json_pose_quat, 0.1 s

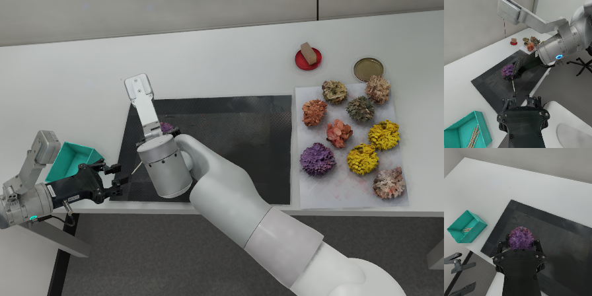R 549 124 98, 58 40 -71, 48 -87 -9, 52. L 447 180 135, 55 -64 -53, -72 -69 8, 27. Camera 155 -205 853, 43 22 -88, 10 -98 -19
{"right": {"position": [0.549, 0.124, 0.098], "rotation": [0.136, -0.900, -0.216, -0.353], "gripper": 0.052}, "left": {"position": [0.447, 0.180, 0.135], "rotation": [0.223, 0.812, -0.324, 0.430], "gripper": 0.027}}

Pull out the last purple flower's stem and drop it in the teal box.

{"right": {"position": [0.534, 0.081, 0.108], "rotation": [0.144, -0.926, -0.150, -0.314], "gripper": 0.011}, "left": {"position": [0.440, 0.160, 0.132], "rotation": [0.241, 0.798, -0.311, 0.457], "gripper": 0.028}}
